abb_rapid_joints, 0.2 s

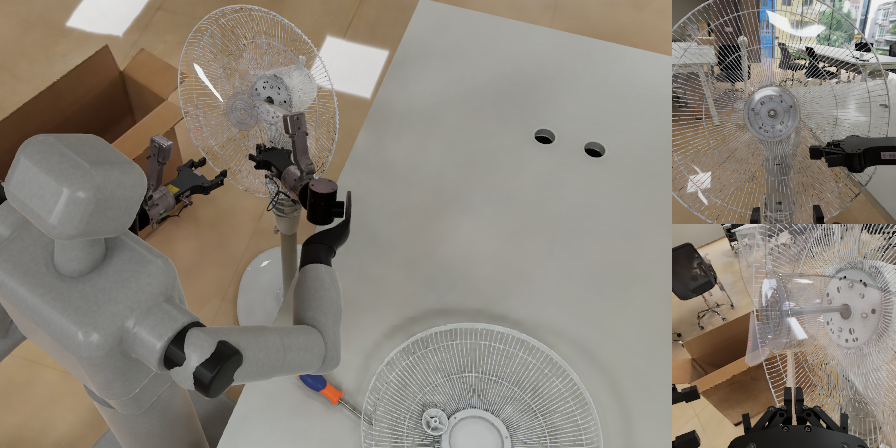R joints 42 11 -48 -65 41 22 32, 539 133 149, 32 91 -28, 88 -39 -27, 2. L joints 28 1 8 -127 -2 25 10, 428 185 149, 96 -1 -27, 0 -100 4, 55. Camera -286 -682 1505, 46 34 -82, 59 -80 0
T_ROB_R: MoveAbsJ [41.7,11.5,-47.9,-65.2,41.3,21.6,31.6], vmax, fine, tool0;
T_ROB_R: g_MoveTo 2.4;
T_ROB_L: MoveAbsJ [28.2,1.1,8.4,-127.3,-2.2,24.7,9.8], vmax, fine, tool0;
T_ROB_L: g_MoveTo 54.8;

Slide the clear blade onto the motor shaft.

T_ROB_R: MoveAbsJ [42.2,11.2,-48.0,-64.1,41.3,21.2,32.1], vmax, fine, tool0;
T_ROB_R: g_MoveTo 0.0;
T_ROB_L: g_MoveTo 54.3;
